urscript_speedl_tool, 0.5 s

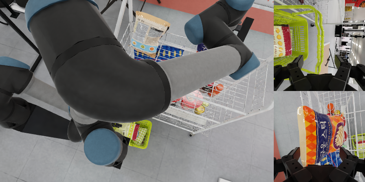R 332 628 440, 18 97 15, -46 22 -86, 85. L -138 1360 188, 91 35 -19, 35 -93 -7, 68. Camera 1710, 0 94 33, 100 0 0

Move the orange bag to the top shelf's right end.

speedl(in_tool([-0.001, -0.003, 0.001, 0.00, 0.00, -0.01]), a=5) # right
rq_move(0) # right
speedl(in_tool([0.000, 0.000, 0.000, 0.00, 0.00, 0.00]), a=5) # left
rq_move(51) # left
